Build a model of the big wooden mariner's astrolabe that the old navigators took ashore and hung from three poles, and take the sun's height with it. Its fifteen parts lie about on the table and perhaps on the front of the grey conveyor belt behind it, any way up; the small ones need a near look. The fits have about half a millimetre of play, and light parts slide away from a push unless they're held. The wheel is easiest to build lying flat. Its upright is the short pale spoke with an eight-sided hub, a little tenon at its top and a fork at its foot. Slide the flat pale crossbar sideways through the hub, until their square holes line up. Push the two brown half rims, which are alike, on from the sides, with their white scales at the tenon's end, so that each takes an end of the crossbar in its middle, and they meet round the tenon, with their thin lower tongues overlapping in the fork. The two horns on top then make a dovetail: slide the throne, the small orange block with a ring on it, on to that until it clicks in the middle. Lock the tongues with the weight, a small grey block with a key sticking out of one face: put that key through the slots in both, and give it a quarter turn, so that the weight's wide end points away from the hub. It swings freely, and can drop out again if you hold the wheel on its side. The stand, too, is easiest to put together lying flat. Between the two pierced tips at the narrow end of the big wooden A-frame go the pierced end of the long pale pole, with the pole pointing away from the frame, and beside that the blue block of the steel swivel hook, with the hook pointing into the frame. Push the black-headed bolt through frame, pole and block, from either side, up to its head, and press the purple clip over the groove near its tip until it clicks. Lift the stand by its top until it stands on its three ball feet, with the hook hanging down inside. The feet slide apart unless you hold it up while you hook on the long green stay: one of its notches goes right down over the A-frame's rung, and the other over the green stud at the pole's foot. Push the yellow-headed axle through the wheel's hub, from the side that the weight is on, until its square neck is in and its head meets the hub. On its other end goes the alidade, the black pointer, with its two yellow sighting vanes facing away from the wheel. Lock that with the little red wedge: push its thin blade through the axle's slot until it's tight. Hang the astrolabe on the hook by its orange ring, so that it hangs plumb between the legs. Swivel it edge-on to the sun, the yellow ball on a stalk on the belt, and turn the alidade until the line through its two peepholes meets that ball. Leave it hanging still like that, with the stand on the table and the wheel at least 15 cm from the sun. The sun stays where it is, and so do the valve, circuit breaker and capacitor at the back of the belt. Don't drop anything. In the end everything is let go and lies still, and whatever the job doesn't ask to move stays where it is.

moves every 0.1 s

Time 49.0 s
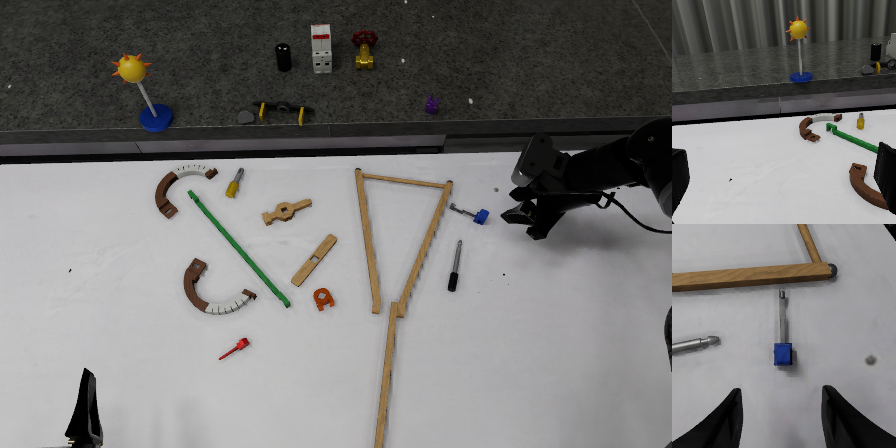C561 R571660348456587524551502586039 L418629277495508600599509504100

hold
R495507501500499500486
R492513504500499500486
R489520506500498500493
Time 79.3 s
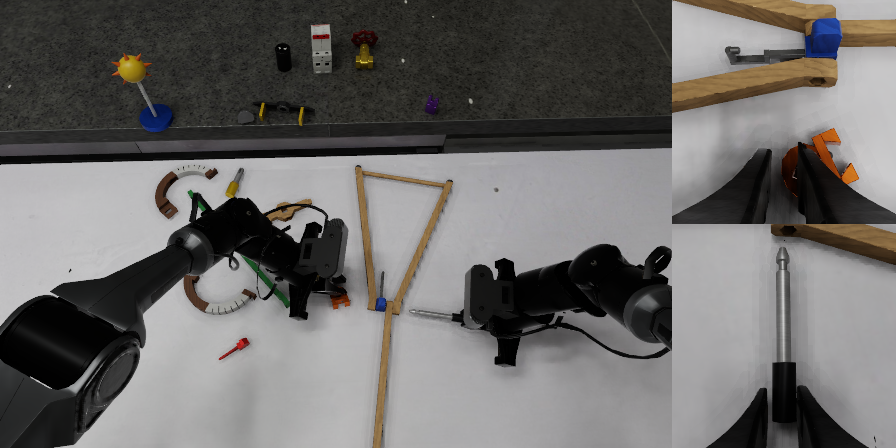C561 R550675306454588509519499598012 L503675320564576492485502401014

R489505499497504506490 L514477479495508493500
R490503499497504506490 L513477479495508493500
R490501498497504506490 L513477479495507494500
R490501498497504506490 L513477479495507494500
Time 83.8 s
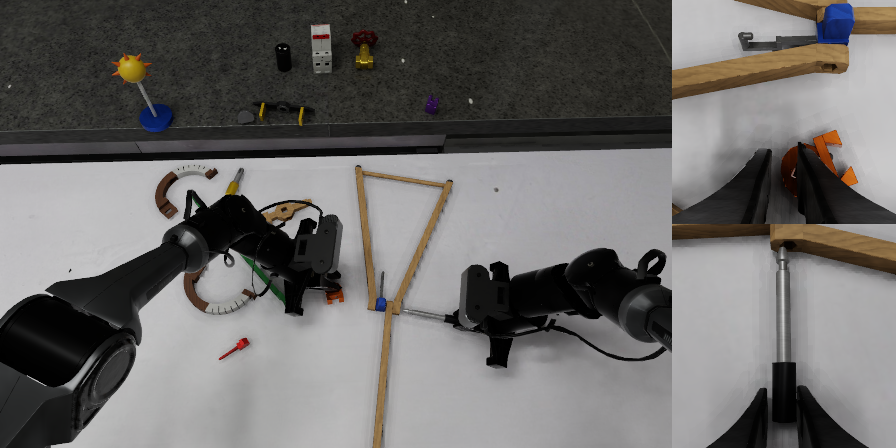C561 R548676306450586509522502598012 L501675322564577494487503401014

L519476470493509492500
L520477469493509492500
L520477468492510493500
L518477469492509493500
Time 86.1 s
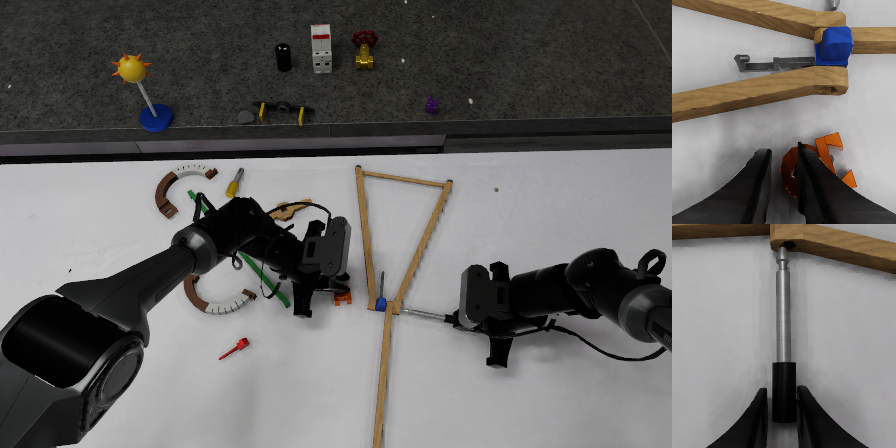C561 R548676306450586509522502597012 L505675321565576494486504401014

L501497492498502499500
L501497492497502499500
L501495492498503499500
L502493492498503499500
L502490493499503498500
L503487493499503498500
L503484494500503498500
L503482494500502497500
L504480494501502497500
L504478495501503497500
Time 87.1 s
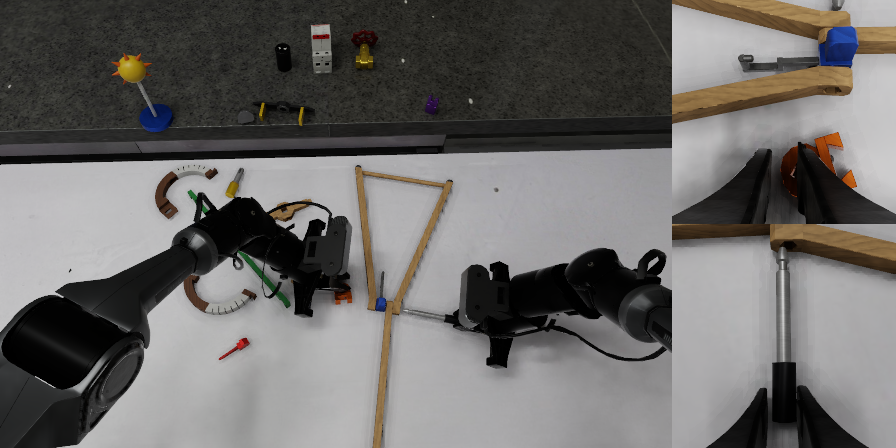C561 R548676306450586509522502597012 L505675322564576495487505401014

L503479493500503497500
L503479493499503496500
L503479493499503496500
L503479492499503496500
L503479493499503496500
L503479493499503496500
L503479493499503496500
L503479492499503496500
L503479492499503496500
L503479493499503496500
L503479493499503496500
L503479492499503496500
L503479492499503496500
L503479493499503496500
L503479493499503496500
L500500500500500500500
hold
L500497499
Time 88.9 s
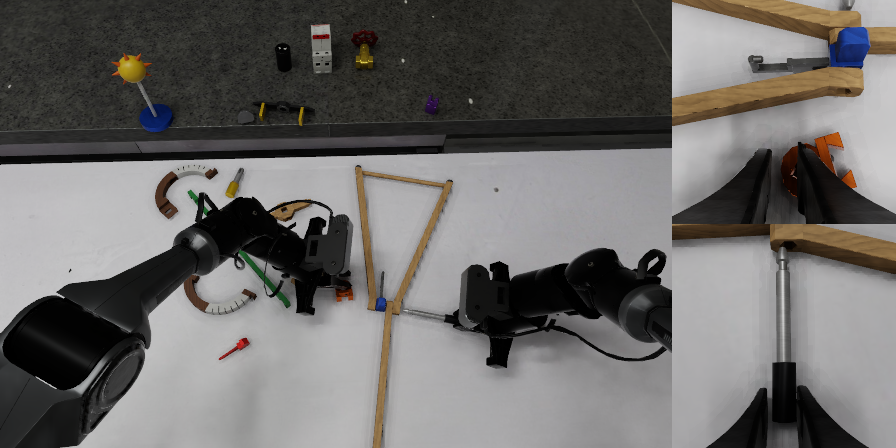C561 R548676306450586509522502597012 L505675323564577497488507401014

L499498496
L499498495
L499498494
L499492494
L499487494
L499478494
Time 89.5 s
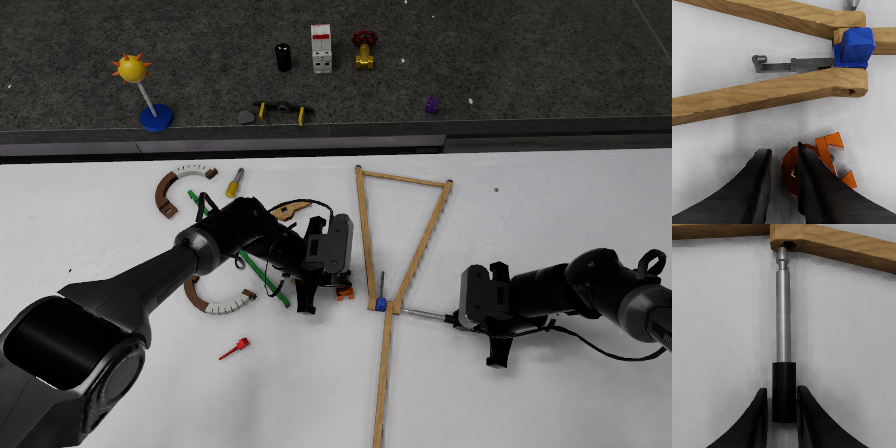C561 R548676306450586509522502597012 L505675323564577498489507401014

L499469494498502499500
L498460494498503498500
L498452493499503498500
L500444493499504496500
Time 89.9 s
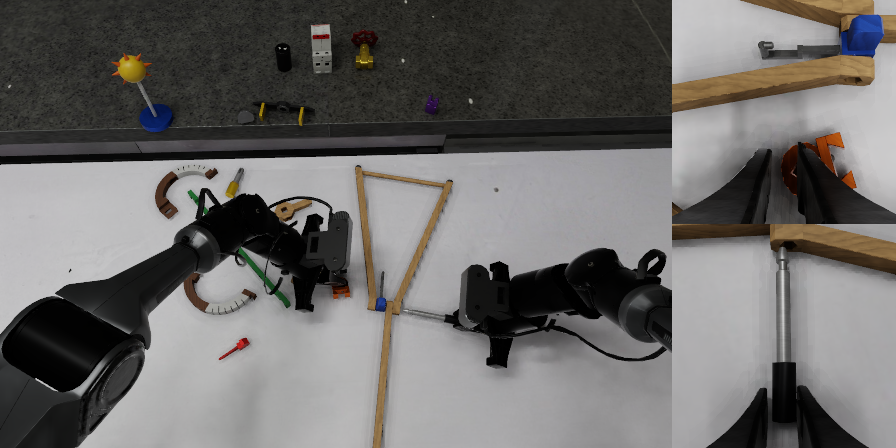C561 R548676306450586509522502597012 L503675324559581499490506401014

L503436492499504494500
L506433491499504493500
L509431490500504492500
L510436490500505491500
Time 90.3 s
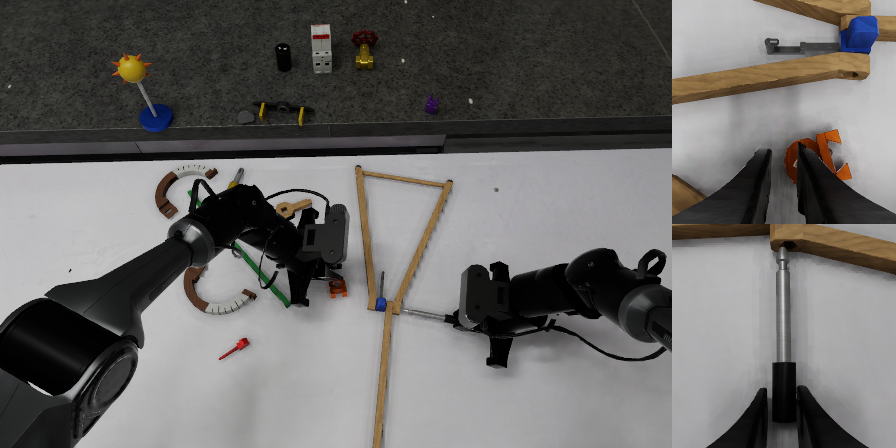C561 R548676306450586509522502597012 L501671325557582498491504401014

L510442489500505491500
L510446489500505491500
L510447489500505491500
L510446489501505491500
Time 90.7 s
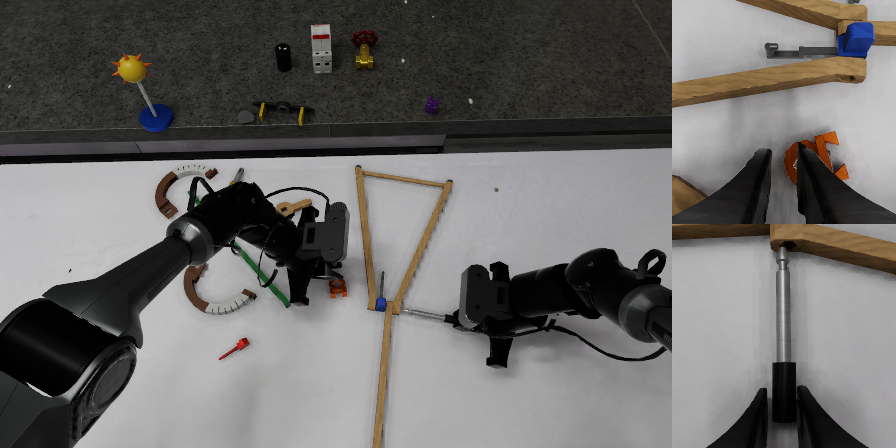C561 R548676306450586509522502597012 L502670325558582498490504401014

L510446490501504491500
L509452490500504492500
L507465490499504494500
L504480491499503497500
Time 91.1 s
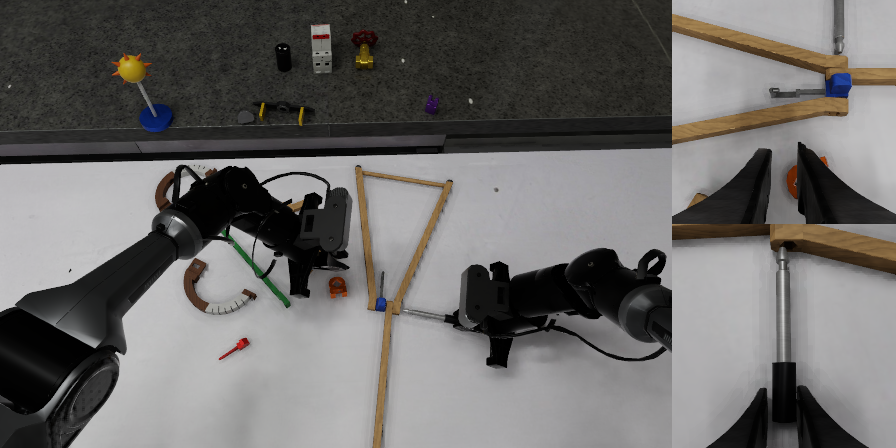C561 R548676306450586509522502597012 L504659324563578497488506401014

L502491493
L501497496
L501500497
L501501498
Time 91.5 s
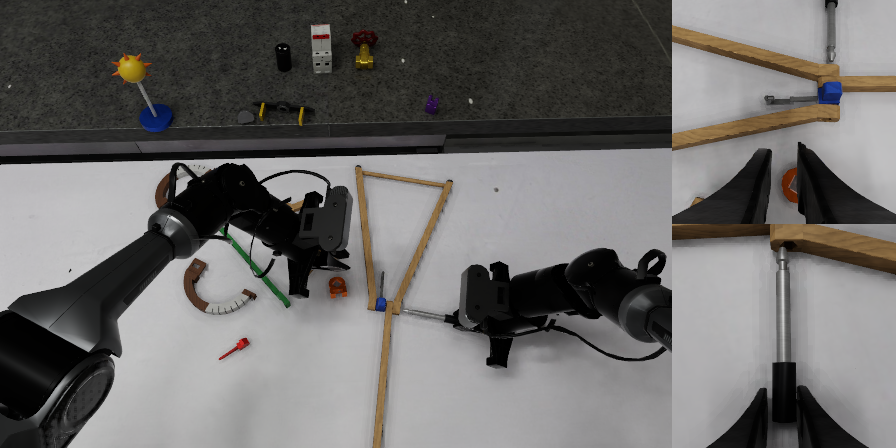C561 R548676306450586509522502597012 L504657323563577496487506401014

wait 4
R501501501 L501505497499501501500
R502501501499500499490 L503510495499501502500
R503501502 L504514492498502504500
R503501503499500498490 L505519490498502505500
R503501503 L505523490498502506500
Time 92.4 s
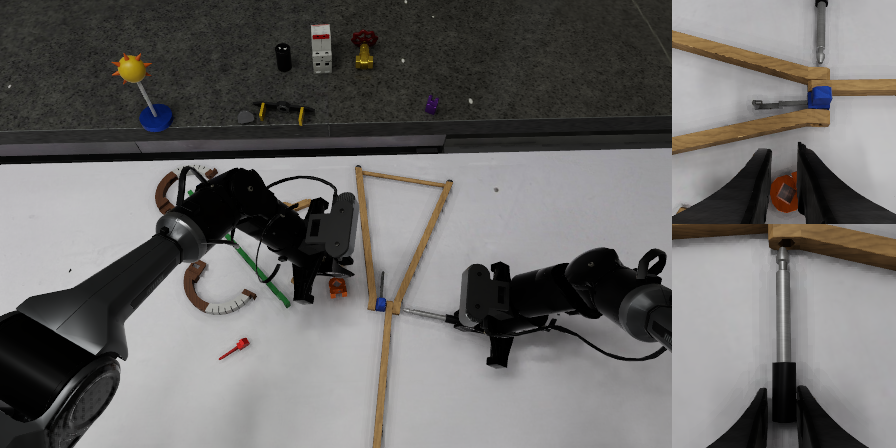C561 R548676306450586509523503597012 L506659320562579494485504401014

R502501503 L504525491498502506500
R502501503 L504525493499502506500
R501501503 L504524494499502506500
R501501503 L502520496499501505500
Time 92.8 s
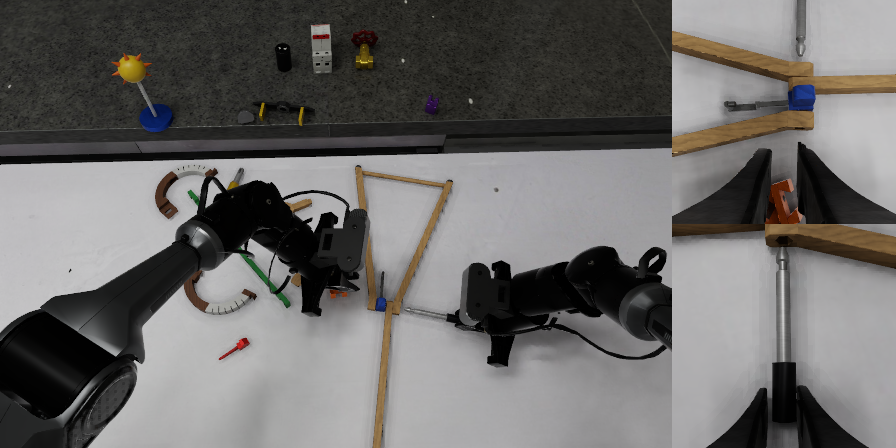C561 R549676306451587509523503597012 L508664317558581490483500402014

R501501502 L501517497500501504500
L501515499501501504500
L501515499501501504500
L501515498500501504500
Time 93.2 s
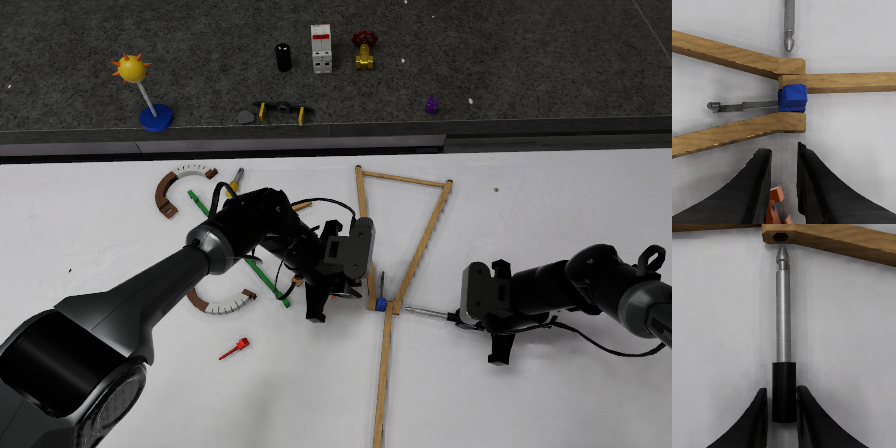C561 R549676307451587509523503597012 L509667315555582489482499402014

L501514499500501504500
L501514499501501504500
L501513500501502504500
L500511501501501503500
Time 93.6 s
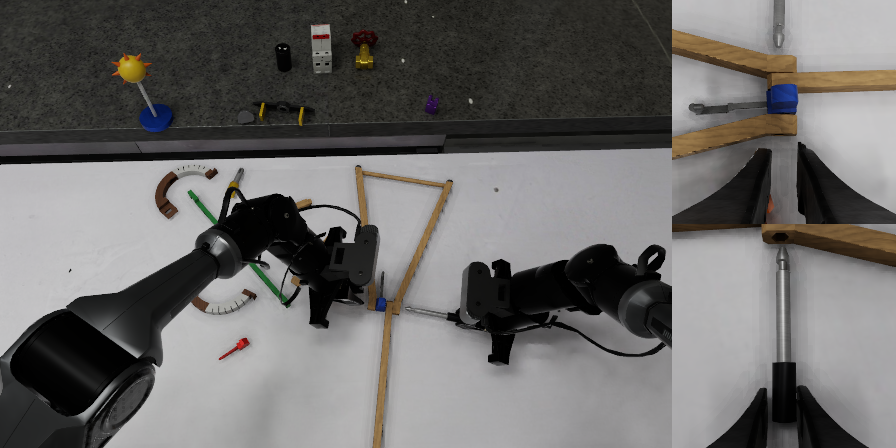C561 R549676307451587509523503597012 L510670314553584487481497402014

L499508502
L499506503
L499506503
L499506503
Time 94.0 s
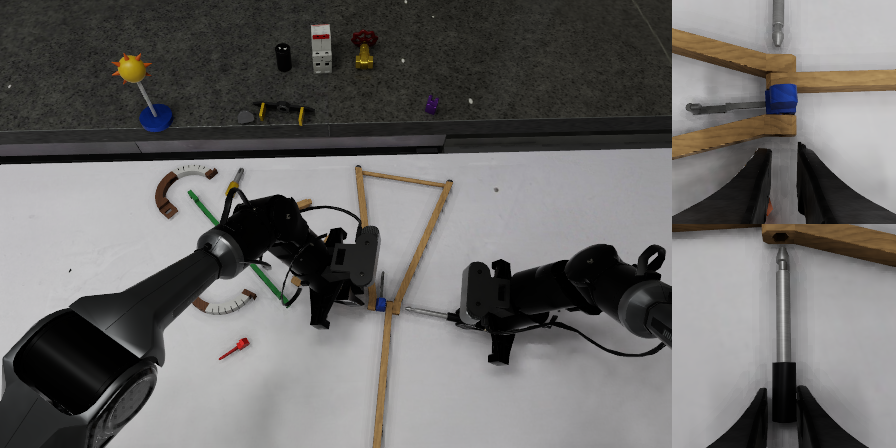C561 R549676307451587509523503597012 L510670314553584487481497402014

L498506503
L499505503
L499503503
L500501502
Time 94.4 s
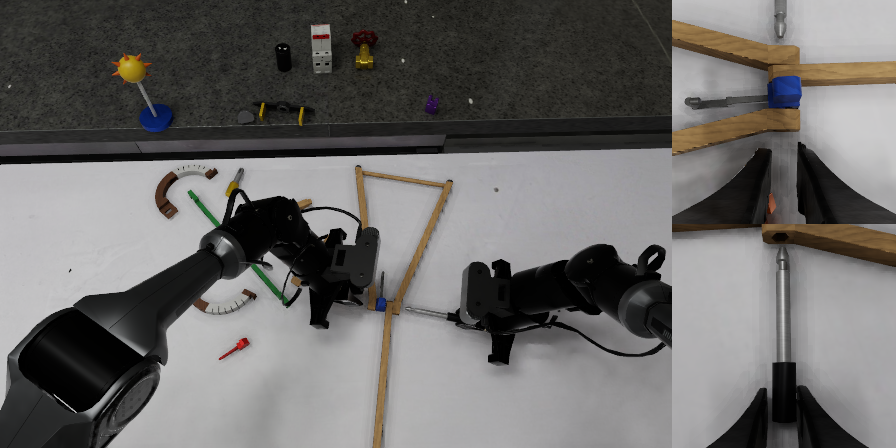C561 R549676307451587509523503597012 L509672314552585487481497402014

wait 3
R499500500 L502503499
R498501500 L503506499
L503505499
R498501500 L503506498
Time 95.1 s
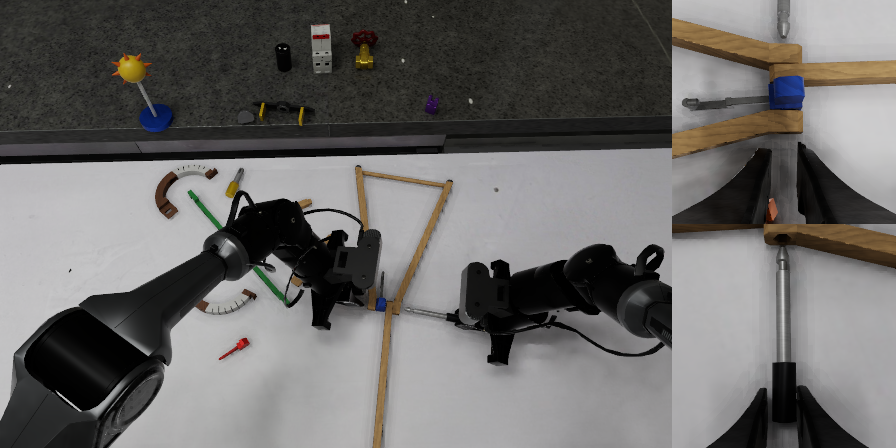C561 R549676307451587508522503597012 L510673314551585488481498402014

R498501500 L504506498
R498501500 L504507498
L504506498
L504505498
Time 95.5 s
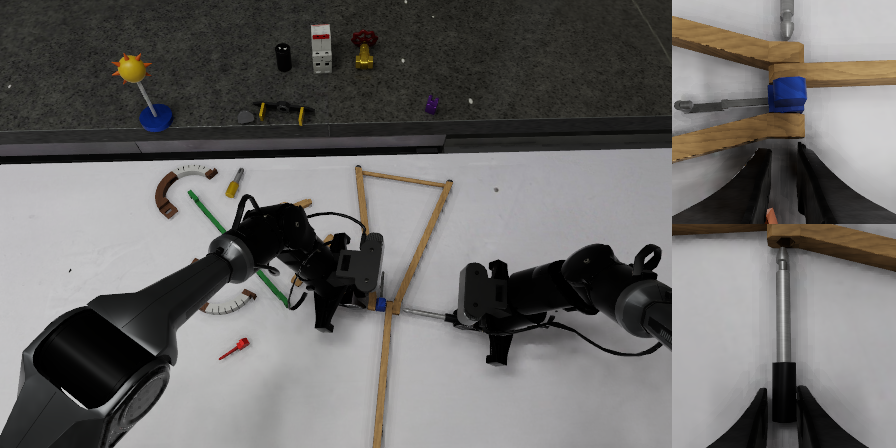C561 R548676306451587508522503598012 L511675314551585488481498402014

L503503498
L502501498
hold
hold
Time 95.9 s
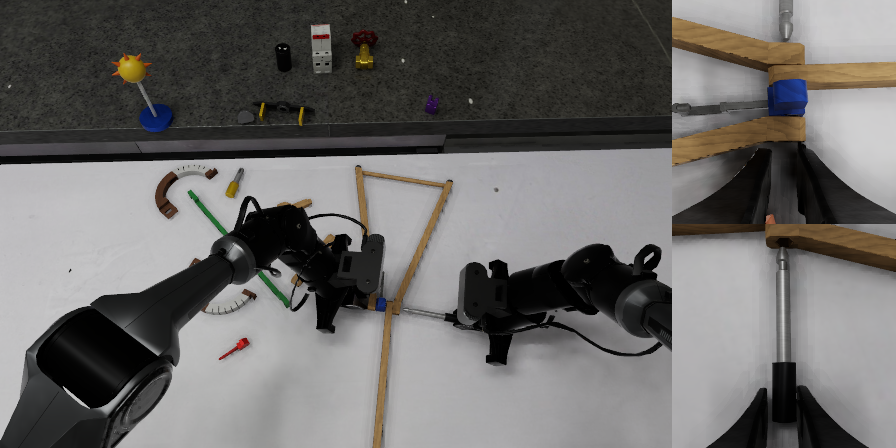C561 R548676307451587508522503598012 L511676314551585488481498402014

hold
hold
hold
hold
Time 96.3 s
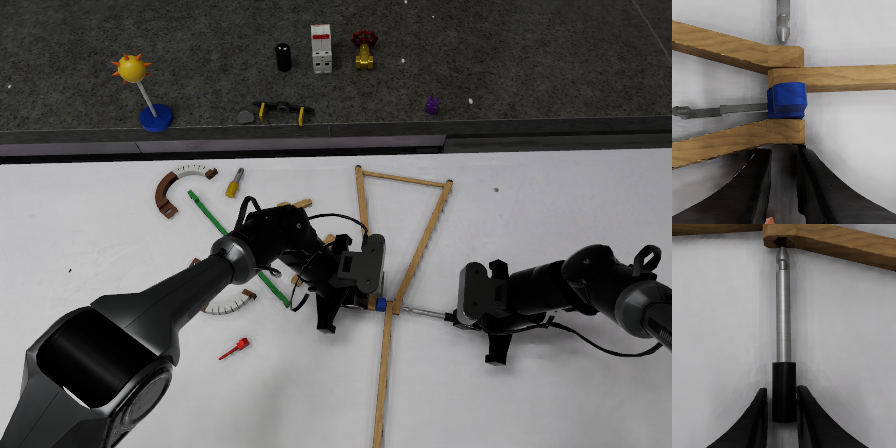C561 R548676307452587509523503597012 L512676314552585488481498402014

hold
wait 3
R499499501
R498499501
R497499501
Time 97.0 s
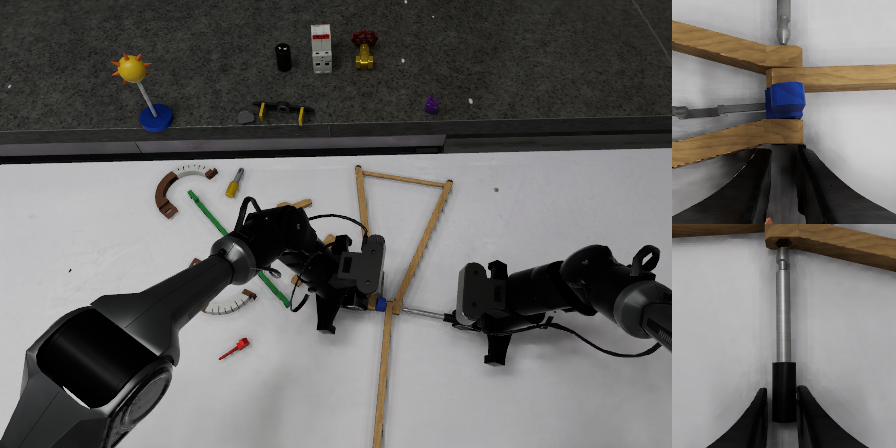C561 R548677306451587508523503597012 L512676314552585488481498402014

R496499502
R494499503
R492499504
R490499505
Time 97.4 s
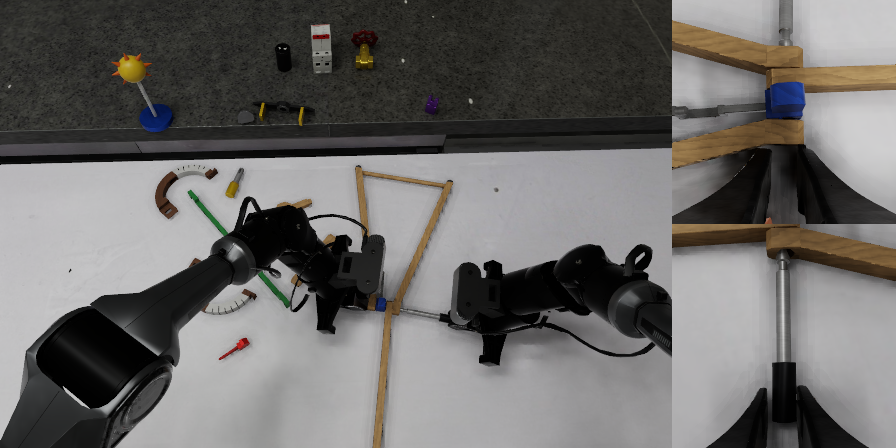C561 R546677307452587508523503597012 L512676314552585488481498402014

R489498505
R487498505
R487498505
R487498506
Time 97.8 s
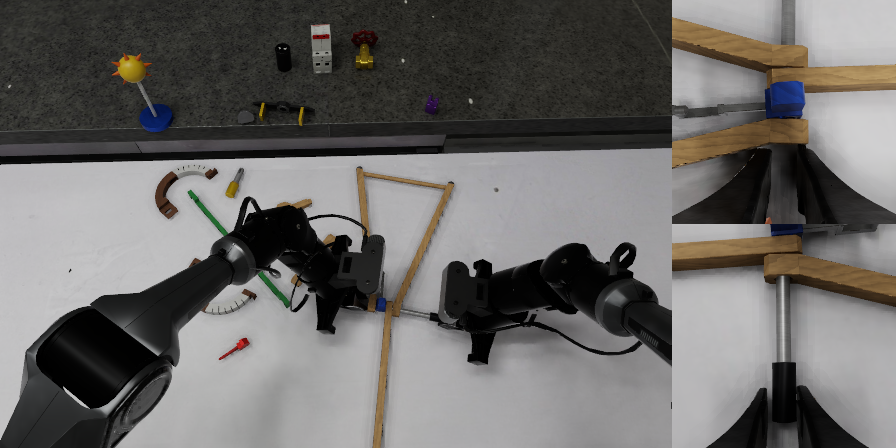C561 R542677307452587508523504597012 L511676313552585488481498402014

R488498507
R488498507
R488498507
R488498508
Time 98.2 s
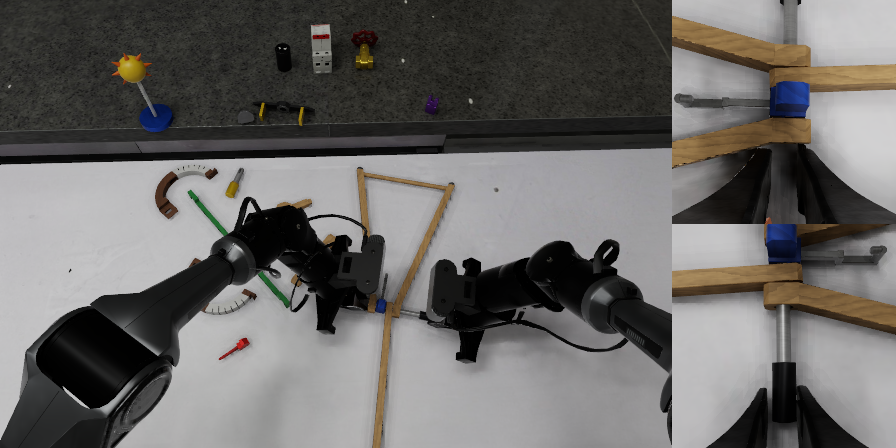C561 R538677307452587508523504597012 L511676313552585488481498402014

R488498508
R488498508
R488498508503500500490
R491498507
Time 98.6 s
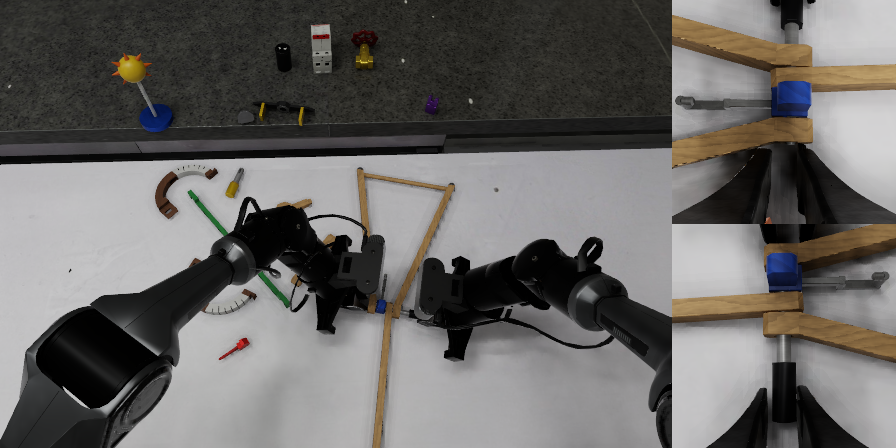C561 R534677308452587508523504597012 L511676313552585488481498402014

R493498507
R493498507
R492498507
R491498507
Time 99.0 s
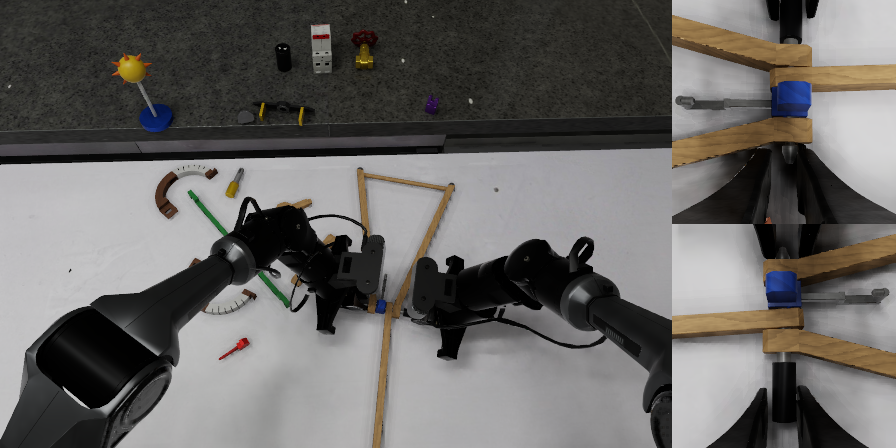C561 R532677309452587509523503597012 L511676313552585488481498402014

R490498507
R493498507
R496498506
R496498506
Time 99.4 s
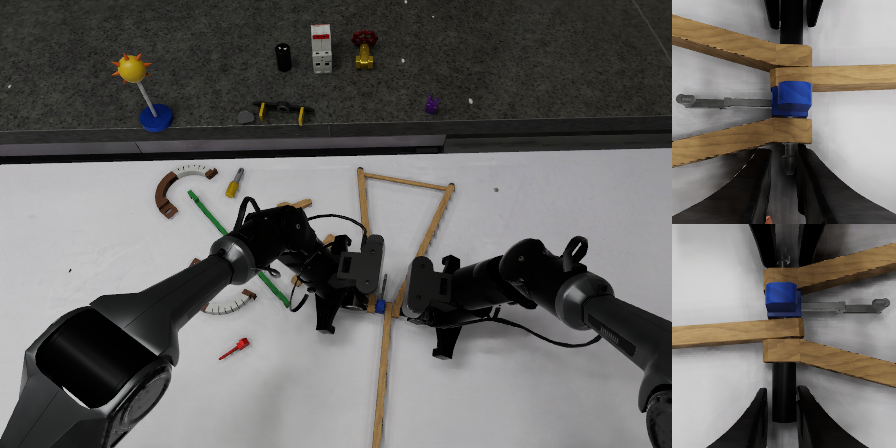C561 R530677309452587509523503597012 L511676314552585488481498402014

R496498506
R496498506
R496498506
R497498505
R498498504 L502500499
R499498503 L503500499
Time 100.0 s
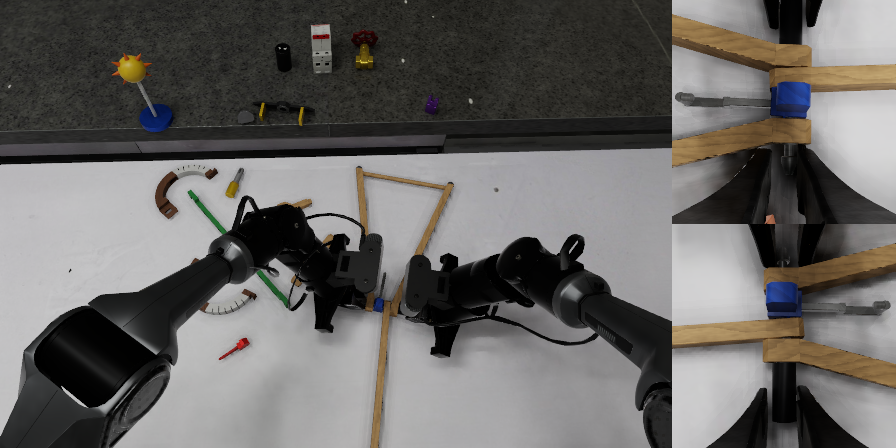C561 R530677310452587509523503597012 L511676314551585488481498402014

R499499503 L503500499
R499499503 L503500499
R499499502 L502500499
R499499502 L502500499
R499499502 L503500499
R499499502 L502500499
R499499502 L502500499
R499499502 L502500498
R499499502 L502500499
R499499502 L502500499
R499499502 L502500499
R499499502501500500517 L502500499
R499499502501500500517 L502500499
R500499501500500500512 L502500499
R502499500 L497500502
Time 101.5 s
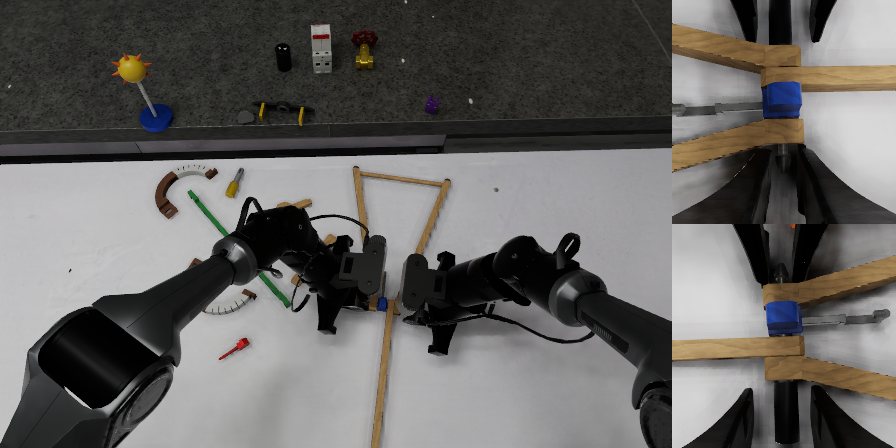C561 R529677310452587510522502597027 L512676313551585488480498402014

R502499499 L497500502
R502499499 L497500502
R506492498 L498500501
R509485497 L498500501
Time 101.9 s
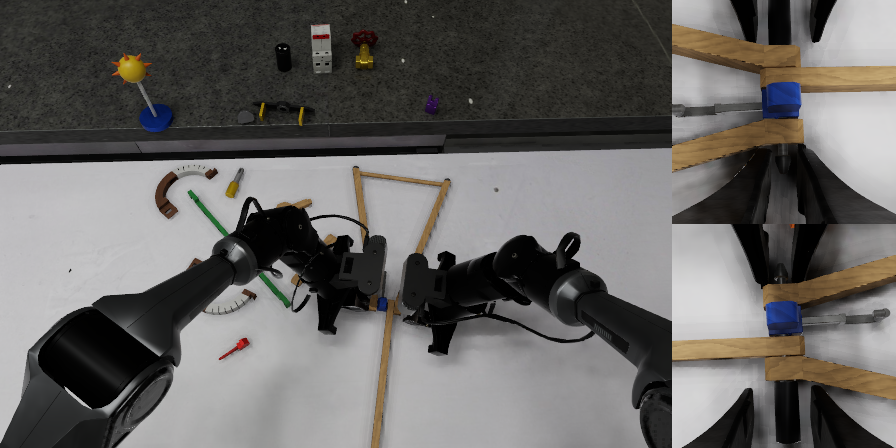C561 R529676310452587509523502597027 L512676313552585488480498402014

R515475495 L497500502
R521468494 L496500502
R523469490498503497500 L493495503
R522472486495506494500 L492489503
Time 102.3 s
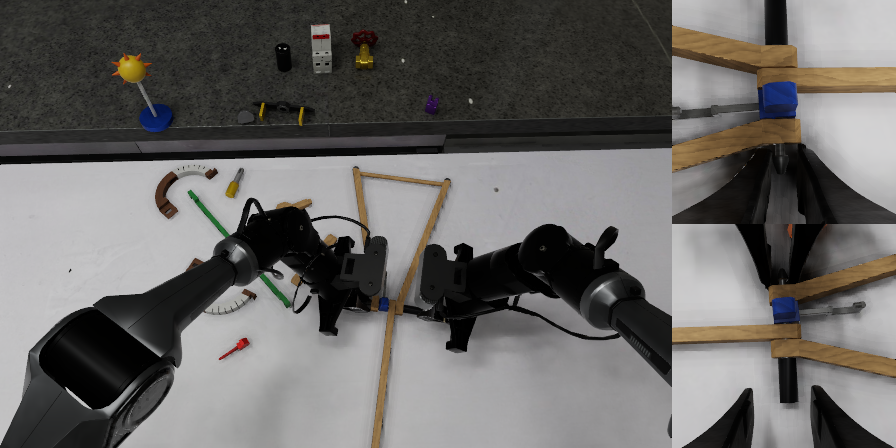C561 R534666309452588509523503597027 L512676313552585487480497402014

R521481486492511490500 L490481503
R521488488491515487500 L487473504
R521492493492518485500 L482470507500498502500
R521494497493519485500 L479469509501496503500
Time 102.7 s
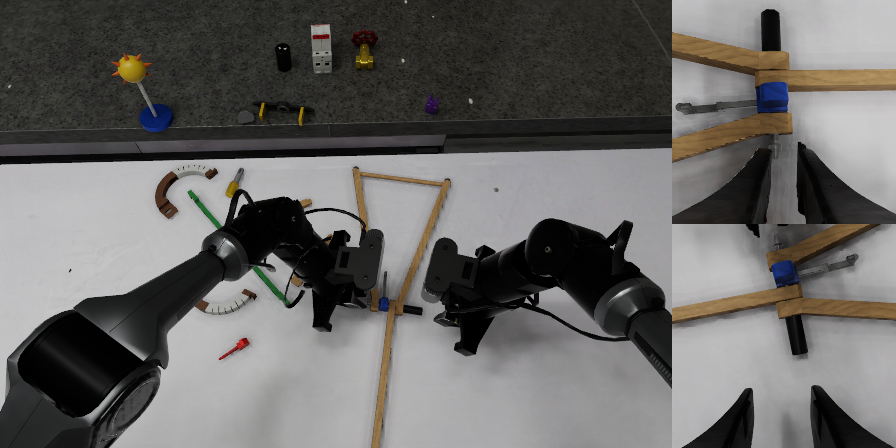C561 R539662306466594507539508592027 L510669313551585486480496402014

R522494503496519485500 L472469512502490504500
R522494507498518486500 L465470515504486505500
R519496507500514489500 L468478513503487505500
R518495509501514489521 L465482514503485506500
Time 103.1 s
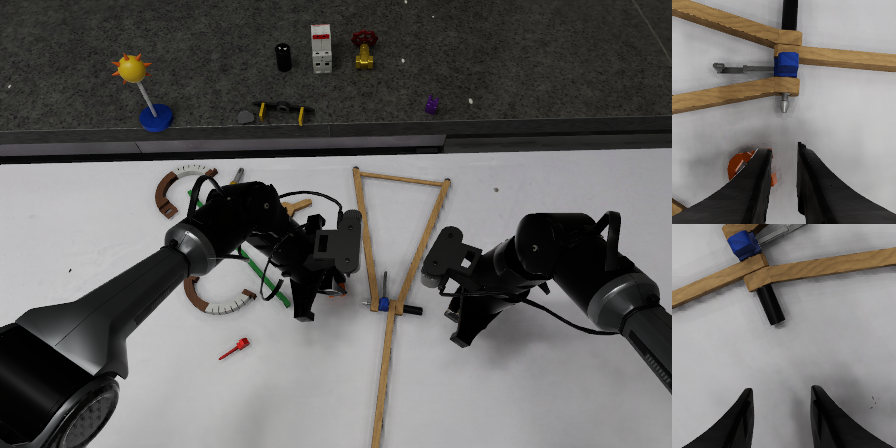C561 R544660307480598507557506582033 L501660315549587493491497400014

R519495512502514488521 L461483514504483506500
R518495512503512489509 L465485514504484505500
R519496515504513489500 L462485515505483505500
R520496517505515488500 L459485514505482506500
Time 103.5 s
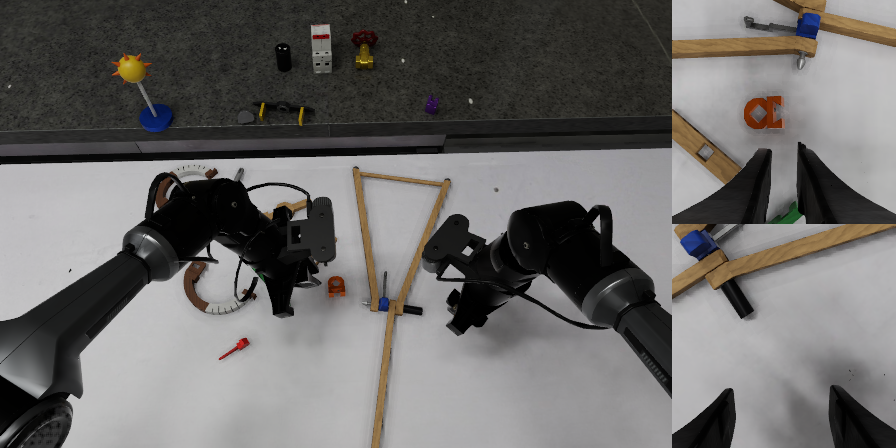C561 R547657309490599511569499572048 L491655316544590502507499400014

R518497516505512489500 L464489513505484506500
R519495519507513489500 L462490513505483506500
R520494522508515488500 L458490512506481506500
R518495520507512490500 L464493511505484505500
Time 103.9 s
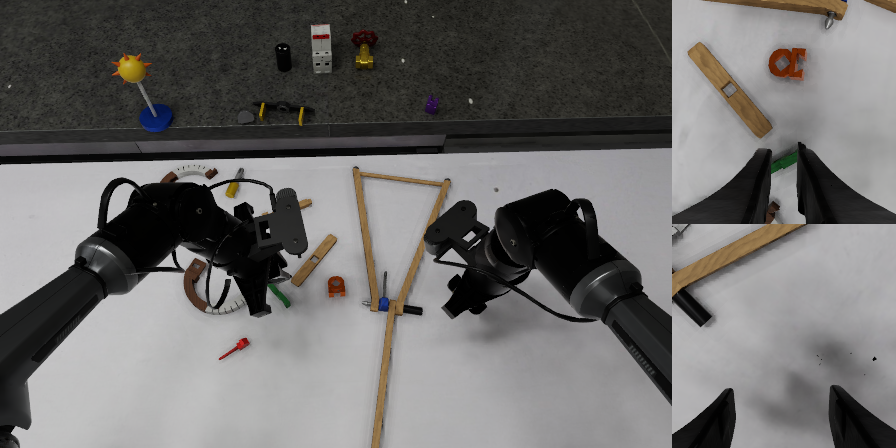C561 R551655313502599515580489559048 L480651317538592512524502403014

R518494524509512490500 L461494511506483505500
R519492527511513489500 L456495511506481505500
R517493524510511490500 L463497511506484505500
R517491526511511490500 L461497510506483505500
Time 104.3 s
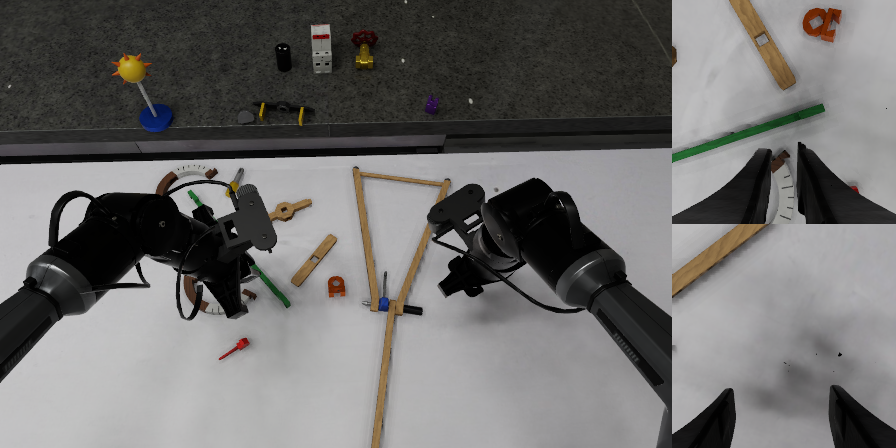C561 R553654319512597521587480544048 L470648317532593520540506409014

R517489530513512489500 L457498509507482506500
R516489526511510490500 L463499509506485505500
R516488529513510491500 L460501508507484505500
R517486533515511490500 L456502507507482505500
